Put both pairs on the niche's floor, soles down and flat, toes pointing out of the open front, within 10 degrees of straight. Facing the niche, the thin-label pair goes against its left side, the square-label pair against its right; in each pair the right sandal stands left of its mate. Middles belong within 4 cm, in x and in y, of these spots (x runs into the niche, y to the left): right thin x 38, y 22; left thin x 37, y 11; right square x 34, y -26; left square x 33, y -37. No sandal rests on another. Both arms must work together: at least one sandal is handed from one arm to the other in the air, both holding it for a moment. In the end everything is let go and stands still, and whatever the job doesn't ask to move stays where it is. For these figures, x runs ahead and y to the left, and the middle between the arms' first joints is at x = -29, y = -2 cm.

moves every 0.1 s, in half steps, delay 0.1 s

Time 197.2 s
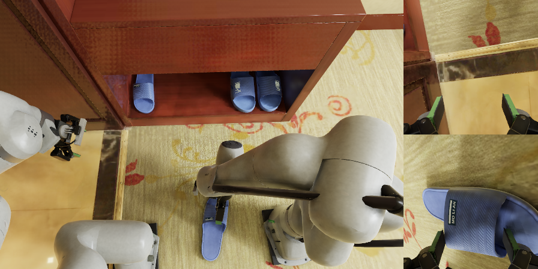C566 R516765275490582443513558581087e565607278 L391709330523597508494510401087e422611219

L411430501508486496500
L423438501508488496500
L422434498504484499500
L422432494504480501500
L416426492501474504500
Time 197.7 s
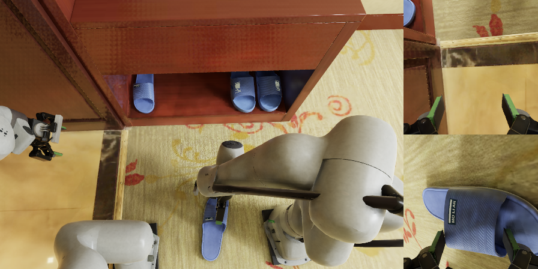C566 R516765275490582443513558581087e565607278 L379701329524596513503513401087e422612218

L418422480499462510500
L422422468494456517500
L435430456489452526500e562500488
L447436445487454531500e571504478
L459448437487454536500
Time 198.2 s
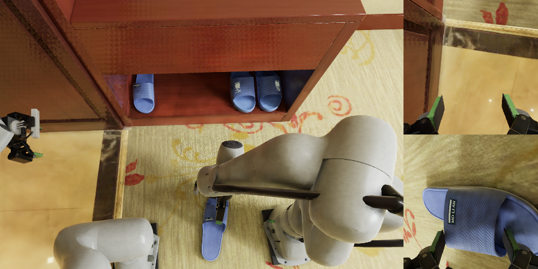C566 R516765275490582443513558581087e565607278 L366692324514598515526511404087e426612216

L466458429489456538500
L467482419490462541500
L465498412492466542500
L471504426496476535500
L464516439499486527500
